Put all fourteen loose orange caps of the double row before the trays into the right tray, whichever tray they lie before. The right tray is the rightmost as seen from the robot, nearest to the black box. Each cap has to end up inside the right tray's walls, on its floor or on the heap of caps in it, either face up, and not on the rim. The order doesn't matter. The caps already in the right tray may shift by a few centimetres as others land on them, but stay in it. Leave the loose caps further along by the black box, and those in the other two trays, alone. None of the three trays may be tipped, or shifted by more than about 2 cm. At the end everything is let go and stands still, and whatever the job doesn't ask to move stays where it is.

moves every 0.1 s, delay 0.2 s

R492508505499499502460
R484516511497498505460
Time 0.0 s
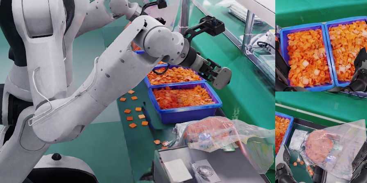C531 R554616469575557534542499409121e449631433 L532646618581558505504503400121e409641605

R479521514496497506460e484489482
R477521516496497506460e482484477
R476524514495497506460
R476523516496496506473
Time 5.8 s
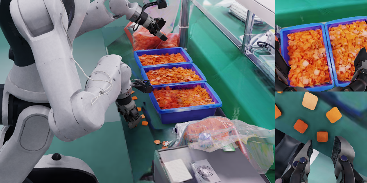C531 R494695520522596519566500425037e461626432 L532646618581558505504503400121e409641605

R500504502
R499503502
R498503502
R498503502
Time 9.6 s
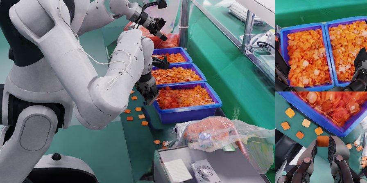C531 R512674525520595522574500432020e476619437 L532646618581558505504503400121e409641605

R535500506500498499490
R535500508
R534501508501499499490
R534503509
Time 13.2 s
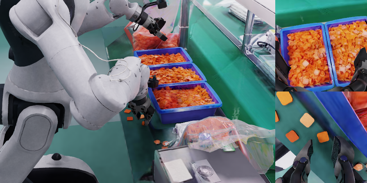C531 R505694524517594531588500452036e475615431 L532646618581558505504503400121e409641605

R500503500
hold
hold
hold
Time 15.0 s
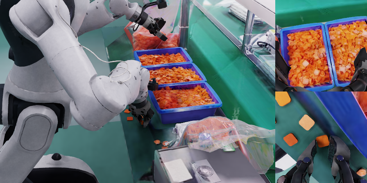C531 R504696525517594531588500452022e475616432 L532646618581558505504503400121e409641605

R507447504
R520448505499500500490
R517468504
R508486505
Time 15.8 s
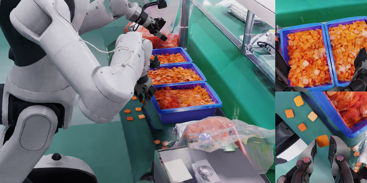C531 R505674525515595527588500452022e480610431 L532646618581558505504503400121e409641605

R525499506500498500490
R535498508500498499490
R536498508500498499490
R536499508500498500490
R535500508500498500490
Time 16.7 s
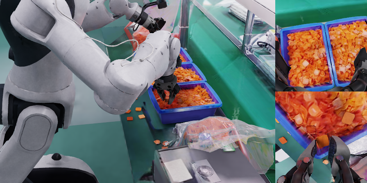C531 R528676530513595528591500459022e488610441 L532646618581558505504503400121e409641605

R512510502500499500515
R504503500499500500515
R495490500500498500513
R489481500500497500500
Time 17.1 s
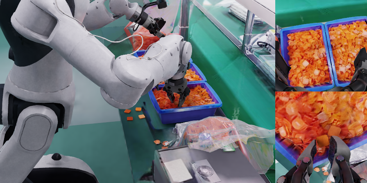C531 R535680532512595528592500462028e491609445 L532646618581558505504503400121e409641605

R479484499500496500500
R473491498500496499500
R468497497499496500500
R466501497499496500500
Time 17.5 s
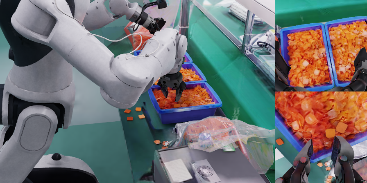C531 R529674532511595529594500466036e490608443 L532646618581558505504503400121e409641605

R467501498500496500500
R466502497500496501500e496495490
R467504497499496501500e497495491
R468505497499495500500
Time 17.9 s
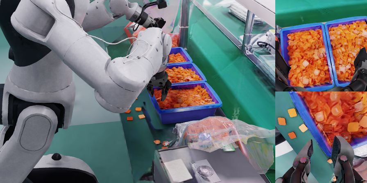C531 R518674532509595529596500471036e488608439 L532646618581558505504503400121e409641605

R470510498500495500500
R469515498500496500500
R472520499499497500500
R474524500499496501500
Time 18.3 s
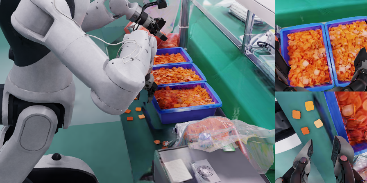C531 R503677532507595529598499478036e486608437 L532646618581558505504503400121e409641605

R485515500500497501500
R490515500500498501500
R493518500500498500500
R489520499499497501500
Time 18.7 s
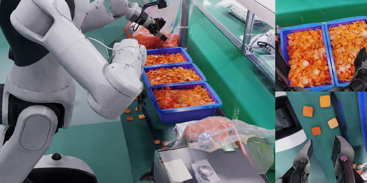C531 R495684532506596529598500482036e484611437 L532646618581558505504503400121e409641605

R493512500
R496510501
R497510501
R496510500
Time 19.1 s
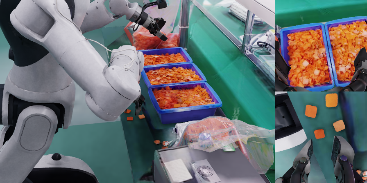C531 R493690532504596529599500485036e483613437 L532646618581558505504503400121e409641605

R497509500
R498508500
R498507500
R498506500
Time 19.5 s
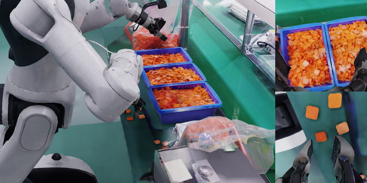C531 R492693532504596529599500485036e482614438 L532646618581558505504503400121e409641605

R498507500
R499505500
R499503499
hold
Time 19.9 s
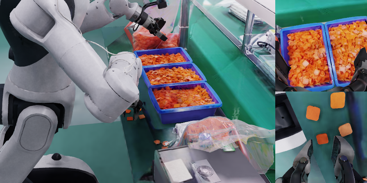C531 R491695532504596529599500485036e482615438 L532646618581558505504503400121e409641605

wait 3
R501504500
R501508500
R500506500500500500463
R499503500500500500463
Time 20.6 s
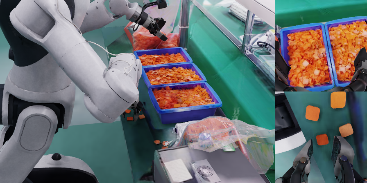C531 R491697532504596529599500485036e482615439 L532646618581558505504503400121e409641605

R499501500500500500476
R499500500500500500479
R499494500500500500479
R500487500500500500479
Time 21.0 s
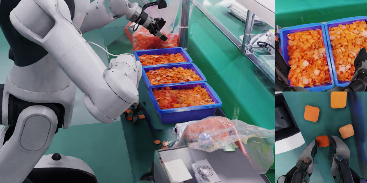C531 R491698532505596529599500485021e482615439 L532646618581558505504503400121e409641605

R506474500
R514463500
R522461501502500499490
R526463501
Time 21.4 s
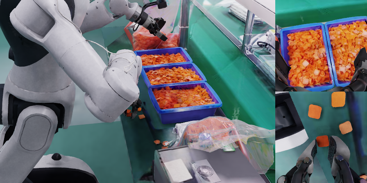C531 R491691532503596528599501485021e483613438 L532646618581558505504503400121e409641605

R529465499
R528465500
R519478500
R509492500
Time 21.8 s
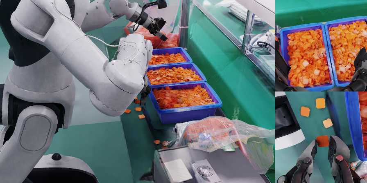C531 R500677532503595530599501486021e485608436 L532646618581558505504503400121e409641605

R501499499
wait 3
R514500498501504500490
R528501498501507500490
R537501498500509499490
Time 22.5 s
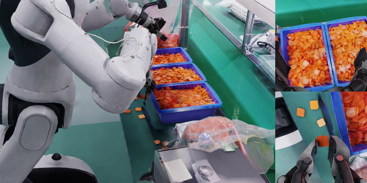C531 R504674532504595530599500484021e487606437 L532646618581558505504503400121e409641605

R537501500500509499490
R536503501500509500490
R536505501500510500490
R531509501501509499490
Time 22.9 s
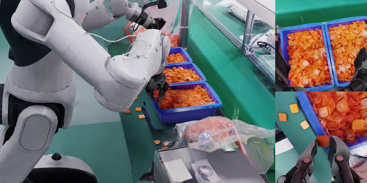C531 R517675530508595529596500472021e488606438 L532646618581558505504503400121e409641605

R525513501501509500490
R513509501500505500516
R504502502500502500516
R493490503500506500513
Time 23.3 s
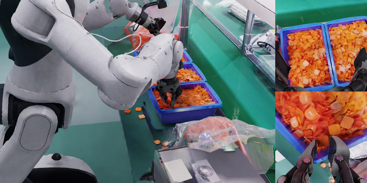C531 R529679530512595528592500461022e490607441 L532646618581558505504503400121e409641605

R485481503500512500500
R474485503501512500500
R468494501501512500500
R465500499500512500500
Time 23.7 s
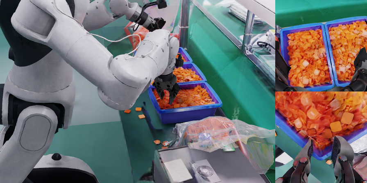C531 R525675531515595526586500449035e489608441 L532646618581558505504503400121e409641605

R463501499500512500500
R463504501500512501500e498503500
R463506502500512501500e499505503
R470513504499512500500
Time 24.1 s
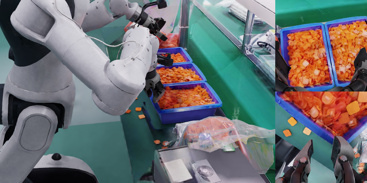C531 R512674530521595522574500433035e486610439 L532646618581558505504503400121e409641605

R472520508500512501500
R481525509500511501500
R491524509500509501500
R495520508500508502500
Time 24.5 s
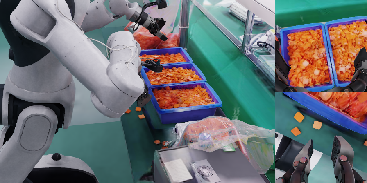C531 R502680531525595517559499420035e485615442 L532646618581558505504503400121e409641605

R496512506501505502500
R497510505
R501510504
R500510503
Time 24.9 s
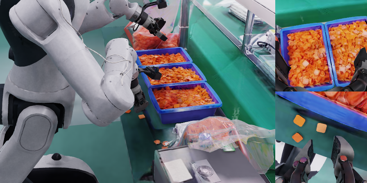C531 R501687533525596515552500415035e479624446 L532646618581558505504503400121e409641605

R500508503
R500506503e491509503
R500505503e490510503
R499506503
